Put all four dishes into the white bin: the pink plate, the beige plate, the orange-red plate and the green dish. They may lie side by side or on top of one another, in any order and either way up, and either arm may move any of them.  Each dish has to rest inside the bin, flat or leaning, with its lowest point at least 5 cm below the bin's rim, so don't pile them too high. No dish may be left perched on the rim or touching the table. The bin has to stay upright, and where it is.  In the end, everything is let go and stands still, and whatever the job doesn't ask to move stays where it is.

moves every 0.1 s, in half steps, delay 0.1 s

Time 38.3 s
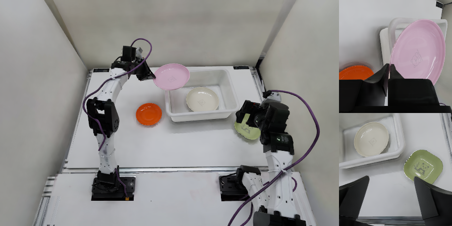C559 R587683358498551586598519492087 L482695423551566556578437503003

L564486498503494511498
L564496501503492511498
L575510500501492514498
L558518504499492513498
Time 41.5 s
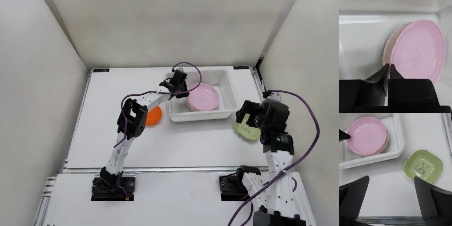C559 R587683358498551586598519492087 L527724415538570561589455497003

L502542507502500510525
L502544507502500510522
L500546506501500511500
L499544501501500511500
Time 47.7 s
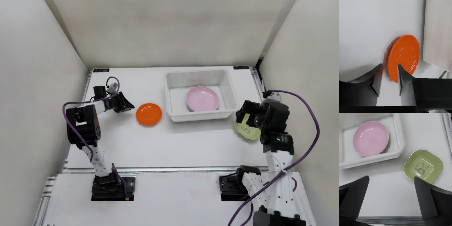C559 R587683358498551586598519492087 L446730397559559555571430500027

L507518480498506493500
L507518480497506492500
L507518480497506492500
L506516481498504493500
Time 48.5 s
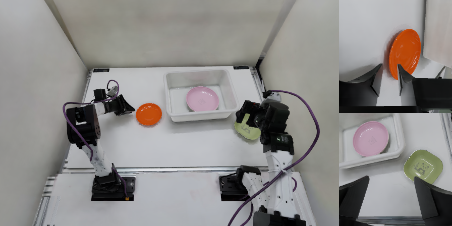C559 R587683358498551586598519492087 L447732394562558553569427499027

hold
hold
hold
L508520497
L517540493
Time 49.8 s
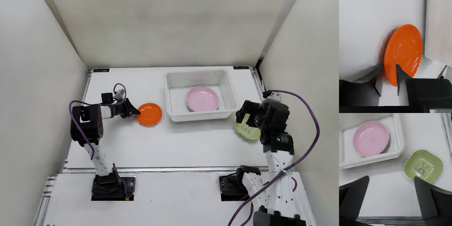C559 R588683358498551586598519492087 L455737392564557552568427496021

L493508507499494501494
L489512506499496501494
L490510505499498501481
L496506502499500501485
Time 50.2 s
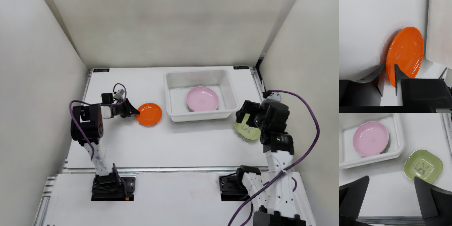C559 R588683358498551586598519492087 L455739393562557553568427498012

L495500503501500501492
L495500503
L495500503
L495500503
L489484503500500500497
L485468505
L476440506498500496497
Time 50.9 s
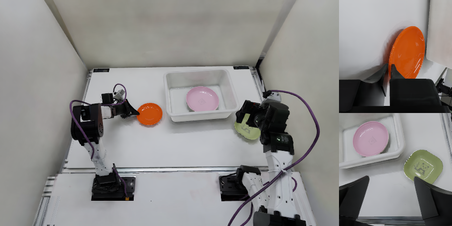C559 R588683358498551586598519492087 L455739393563558553568427499005

L469416505498502493497
L477420501501502493497
L492428500505506494497
L510442495507508493497
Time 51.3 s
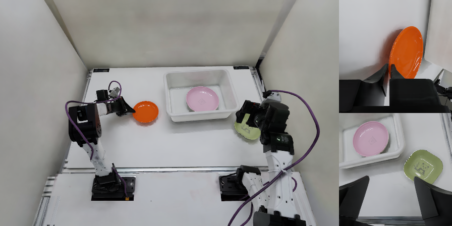C559 R588683358498551586598519492087 L448735394560560553568427504004

L517454493505510491497
L517454496507508493497
L516454501510508492497
L514456502510508492497
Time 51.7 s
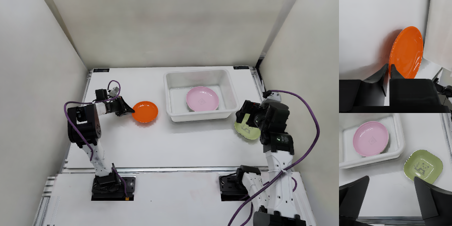C559 R588683358498551586598519492087 L448734393561560551568427505004

L512462505510506495497
L507480504505504497497
L504496498
L500506497
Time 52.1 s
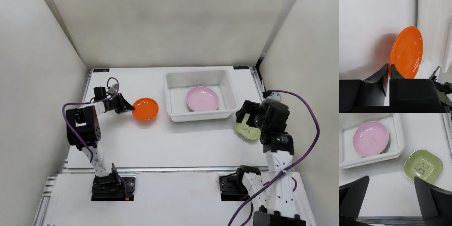C559 R588683358498551586598519492087 L450727394564556553566425499004

L500508497
L499508499
L499508499
L499508499
L499508499
L499508499
L499508499
L499508499
L499508499
L499506499
L499506499
L501506499
L499508499
L499506499
L492482500497500497497
L487458502497500495497
L485416508495500493497
L482376517498500490497
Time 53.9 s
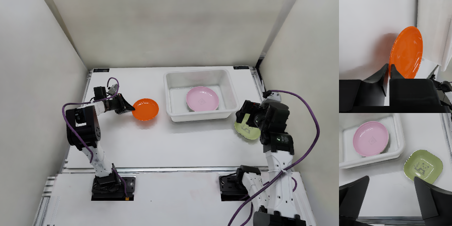C559 R588683358498551586598519492087 L449727393565557551566425501004

L504346520499502489497
L528332514499502489497
L570344509497502492497
L602362506494500495497
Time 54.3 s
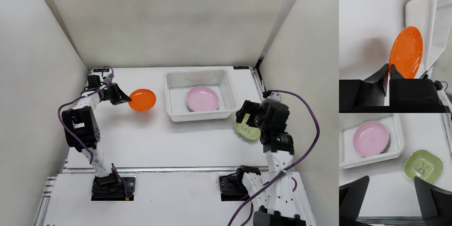C559 R588683358498551586598519492087 L448709399564556553565424501004

L618398504490500499497
L608428505489496503497
L587442511492488506497
L550458513495486506497
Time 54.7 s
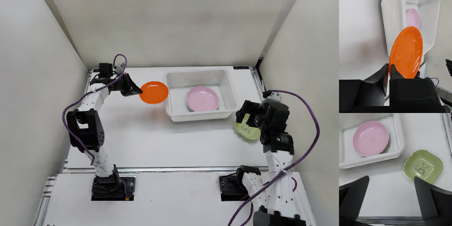C559 R588683358498551586598519492087 L466696400568556547565424499004

L551466518496486507497
L559470521499488507497
L576470526500488508497
L564480522499490507497
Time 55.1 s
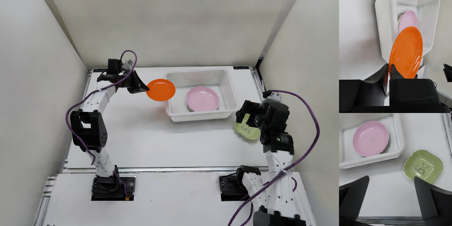C559 R588683358498551586598519492087 L475692402564560548567426502004

L564492525498490509497
L562498529498488509497
L574498534499486510497
L561494528500488508497
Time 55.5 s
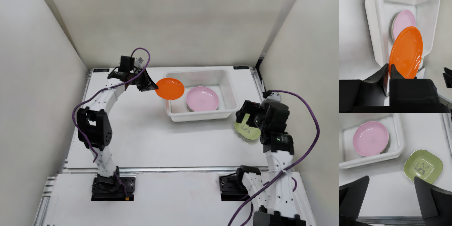C559 R588683358498551586598519492087 L485692403562562548570429502004

L568496523502490507497
L564500528502488507497
L575502533503488508497
L558500531503488508497
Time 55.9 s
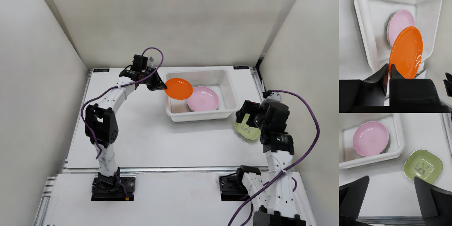C559 R588683358498551586598519492087 L498694405559566547573432503004

L564506525503490508497
L562508526505488507497
L573512533506488508497
L558508528506490505497
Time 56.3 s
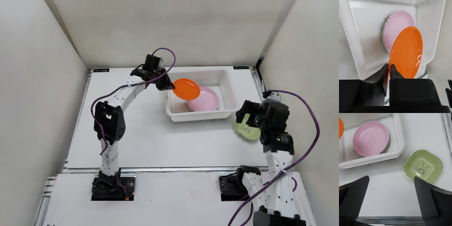C559 R588683358498551586598519492087 L508697407556568548576435503004

L561514528506490505497
L560518529506490505497
L570522536509490505497
L556516531509490502497
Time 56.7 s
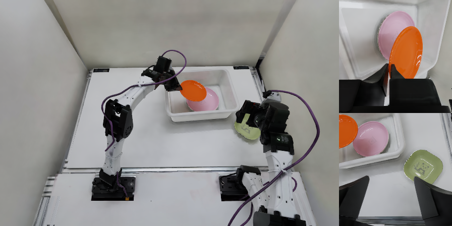C559 R588683358498551586598519492087 L518702409553570548579438503004

L552528523509492502497
L548534527510492501497
L553540540515492498497
L546526539515492498497
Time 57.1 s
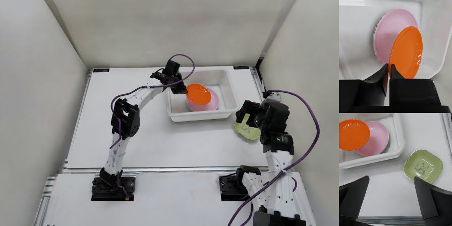C559 R588683358498551586598519492087 L525709409551572546581441503004

L540530536517494493497
L533522535519496490497
L528518538521496489497
L520532531518496492497
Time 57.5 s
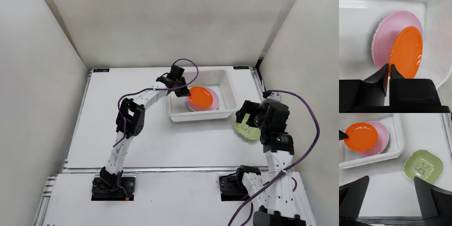C559 R588683358498551586598519492087 L530719412551571548581441501004

L516538525514496494497
L511534521512496495497
L511522521512496495497
L511514521512496495497
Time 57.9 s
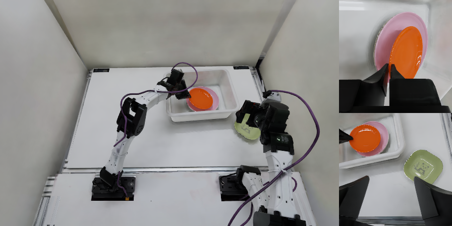C559 R588683358498551586598519492087 L530725413552570549580440500004

L512508519512496495497
L511512518510496495497
L509514516508496497497
L508516515507496498497
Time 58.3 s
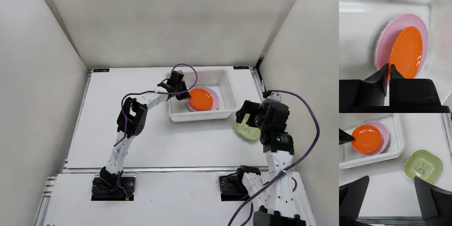C559 R588683358498551586598519492087 L531727413553568551579439499004

L506516514507496498497
L506512511507496498497
L506506511507496498497
L508502512507496498525
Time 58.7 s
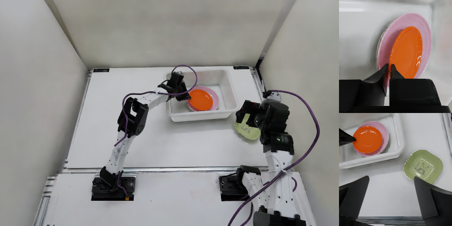C559 R588683358498551586598519492087 L531730413553568551580439499004

L506500514508496497525
L506500514507496498522
L506502511507496498500
L503504508504496501500
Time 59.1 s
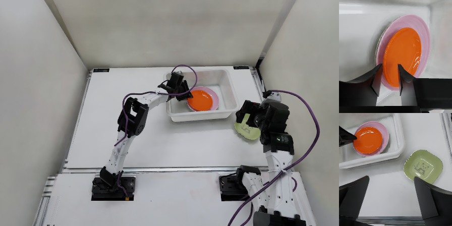C559 R588683358498551586598519492087 L532729414554567552579439498028

L502506504
L501508501
L500508500
hold
